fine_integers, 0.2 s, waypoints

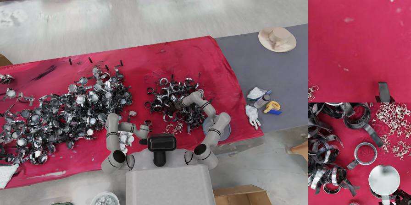R 394 -88 192, 5 56 -83, -100 8 0, 11. L 316 73 41, 34 -3 -94, 13 99 1, 17. Camera -170 31 1421, 47 -2 -88, -6 -100 -1
39399,-8827,19200,-17988,19420,5501,1128,31588,7322,4122,1886,27903,-151,1728

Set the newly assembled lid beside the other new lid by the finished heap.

39405,-8844,19192,-17984,19447,5491,0,31632,8692,4329,4031,27644,-640,0
